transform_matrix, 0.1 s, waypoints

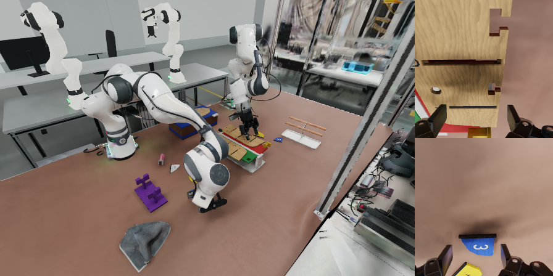R 559 -365 28, -52 13 -84, -24 -97 0, 66. L 490 106 113, 49 3 -87, -7 100 0, 78. Camera 1050 -716 775, -63 52 -58, 64 77 0
right matrix: 0.817 -0.243 -0.523 0.559 -0.207 -0.970 0.128 -0.365 -0.538 0.004 -0.843 0.028; gripper: 0.066
left matrix: -0.871 -0.065 0.487 0.490 -0.056 0.998 0.034 0.106 -0.488 0.002 -0.873 0.113; gripper: 0.078

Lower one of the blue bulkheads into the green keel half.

right matrix: 0.823 -0.244 -0.512 0.559 -0.205 -0.970 0.133 -0.365 -0.529 -0.005 -0.849 0.014
left matrix: -0.875 -0.061 0.481 0.489 -0.056 0.998 0.024 0.106 -0.482 -0.005 -0.876 0.113
